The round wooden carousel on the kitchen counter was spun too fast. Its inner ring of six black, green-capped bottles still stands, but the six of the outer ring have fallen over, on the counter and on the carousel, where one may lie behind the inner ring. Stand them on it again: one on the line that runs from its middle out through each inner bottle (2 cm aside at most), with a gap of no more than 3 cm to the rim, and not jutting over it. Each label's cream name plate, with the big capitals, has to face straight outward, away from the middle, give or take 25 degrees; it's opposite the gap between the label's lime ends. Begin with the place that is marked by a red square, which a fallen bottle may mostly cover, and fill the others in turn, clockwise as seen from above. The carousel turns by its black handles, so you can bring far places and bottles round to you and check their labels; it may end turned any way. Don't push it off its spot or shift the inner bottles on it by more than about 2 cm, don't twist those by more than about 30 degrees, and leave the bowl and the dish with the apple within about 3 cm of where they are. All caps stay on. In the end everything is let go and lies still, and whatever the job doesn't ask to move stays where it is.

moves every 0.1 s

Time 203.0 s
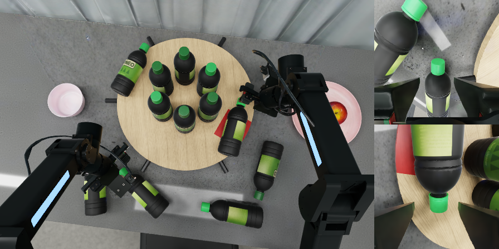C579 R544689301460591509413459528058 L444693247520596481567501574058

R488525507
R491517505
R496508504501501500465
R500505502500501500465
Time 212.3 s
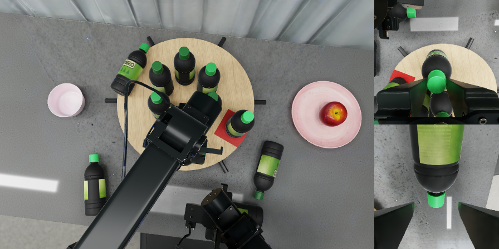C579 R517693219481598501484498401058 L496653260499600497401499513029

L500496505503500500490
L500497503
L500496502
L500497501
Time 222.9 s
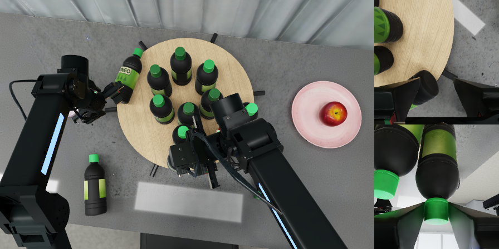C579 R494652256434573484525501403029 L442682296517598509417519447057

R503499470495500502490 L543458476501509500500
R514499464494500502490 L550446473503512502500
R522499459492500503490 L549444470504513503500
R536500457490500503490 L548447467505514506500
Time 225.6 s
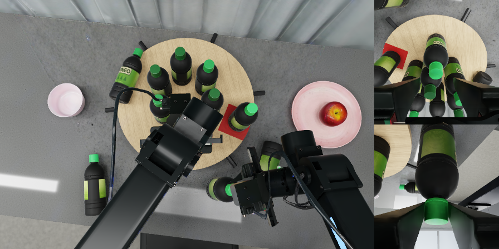C579 R524651237432571481525498403029 L495648269498597526400499498057

L502533509
L502530509
L501524507
L500514504500501500460
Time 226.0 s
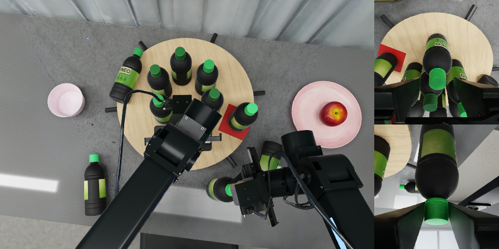C579 R524651237432571481525498403029 L496656271499597526400499498051

L500510503500501500460
L500507501499500500460
L500506501499500500471
L500498501499500500471
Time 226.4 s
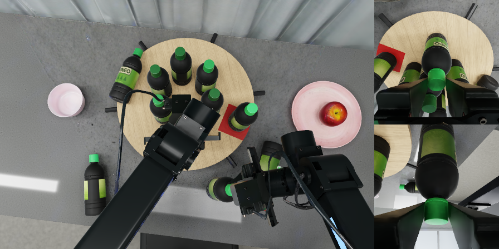C579 R524651237432571481525498403029 L496657272499596526400499498029

L500489501499500500471
L501480497499493500490
L503472495500485500490
L508481490502471499490
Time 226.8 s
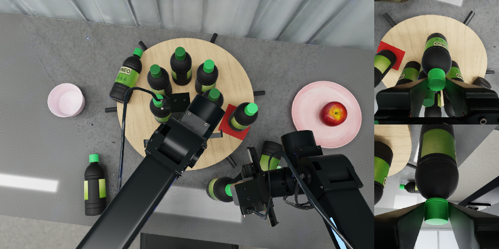C579 R524651237432571481525498403029 L496651270495597524401498486029

L511494484502461500490
L510503481501459501490
L509503481501462501490
L504498488503472501490
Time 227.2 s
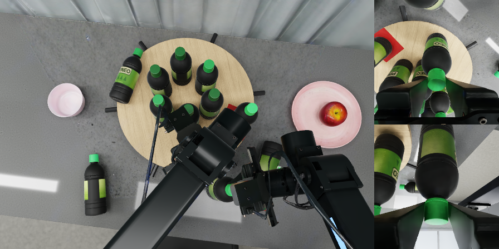C579 R524651237432571481525498403029 L502653263485597518417497445029

L501496494504480501490
L498495500504489502490
L496495503503495502490
L495495503503499502490
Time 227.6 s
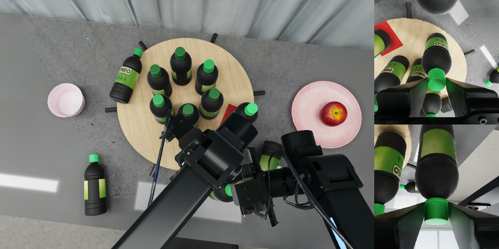C579 R524651237432571481525498403029 L503653261483597517425498434029

L496495503
L496495503
L496494503
L497494502
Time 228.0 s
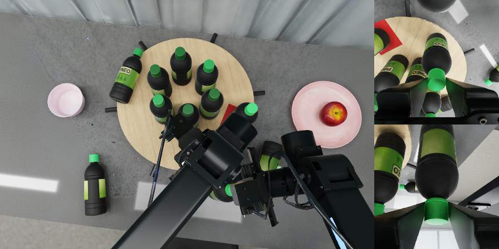C579 R524651237432571481525498403029 L502653262482597518425498434029

L498495501
L499497501
hold
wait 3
L501502501500499500490
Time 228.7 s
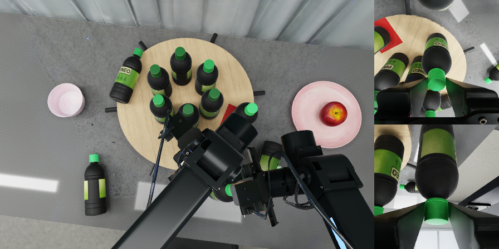C579 R524651237432571481525498403029 L502652262481596519425498434029

L501505501500498500490
L501507501500497500490
L502510501499497500490
L501512501
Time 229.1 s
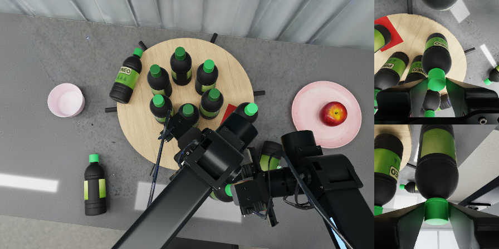C579 R524651237432571481525498403029 L502653262481596519426499432029

L501512500
L501510500
L501510499
L501510499
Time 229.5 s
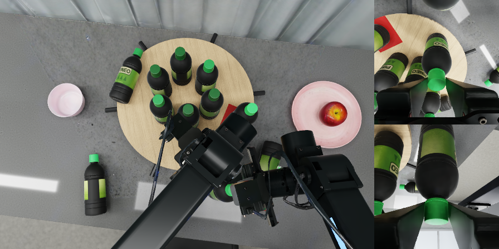C579 R524651237432571481525498403029 L502655263481596519427499432029

L500509499
L501507499499500500529
L501506499499500501529
L502496497499500500525
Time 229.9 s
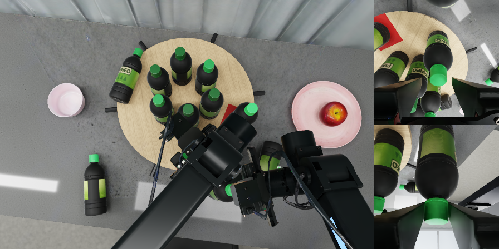C579 R524651237432571481525498403029 L502655264480596521427500432054

L505489493498500500506
L501485494494507496491
L496486498491514493491
L479499513489525490494
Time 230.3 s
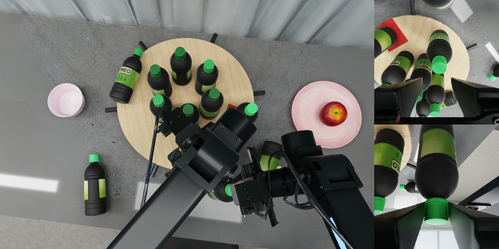C579 R524651237432571481525498403029 L501647264488597520420502440049

L466510527490533488500
L457524536493540488500
L456531538497544488500
L456534535501546487500
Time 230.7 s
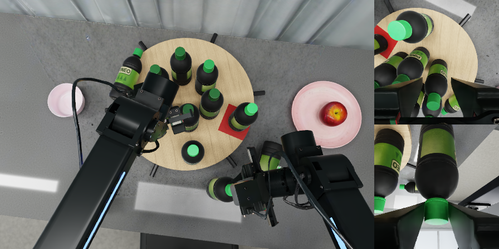C579 R524651237432571481525498403029 L480653278507599515403510479048

L456535533505546486500
L456537529509546487500
L456540527512547487500
L458545522515547487500
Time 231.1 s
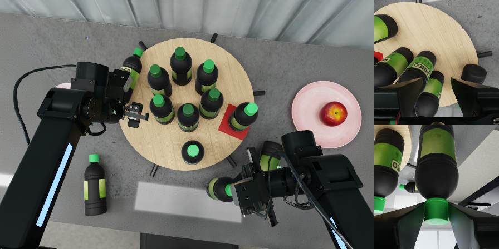C579 R524651237432571481525498403029 L458664288527595518407520532048

L459546519517547486500
L459546516522546486500
L460547513525546486500
L464547511530545486500
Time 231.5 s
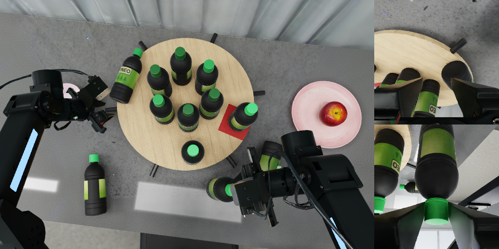C579 R524651237432571481525498403029 L437680294546586522438513578048

L467547508532543487500
L477543507536540489500
L485541506537537490500
L504532506529527492500
